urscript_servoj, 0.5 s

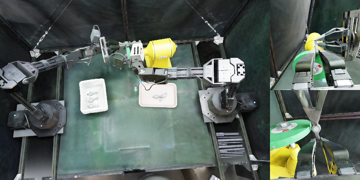R joints -11 14 2 -74 65 18, 292 -28 247, 92 13 -38, 39 -6 92, 12. L joints 46 9 29 -128 51 125, 291 25 245, 16 -99 -1, -94 -16 29, 8. Camera -221 -6 1044, 32 -1 -95, -7 -100 -1
servoj([-0.2006, 0.2386, 0.0321, -1.2886, 1.1423, 0.3127]) # right
rq_move(207) # right
servoj([0.8092, 0.1618, 0.5031, -2.2266, 0.8899, 2.1828]) # left
rq_move(222) # left

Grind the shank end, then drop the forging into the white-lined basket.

servoj([-0.1959, 0.2563, 0.0398, -1.3118, 1.1453, 0.3406]) # right
rq_move(255) # right
servoj([0.8070, 0.1618, 0.5152, -2.2309, 0.8883, 2.1855]) # left
rq_move(255) # left
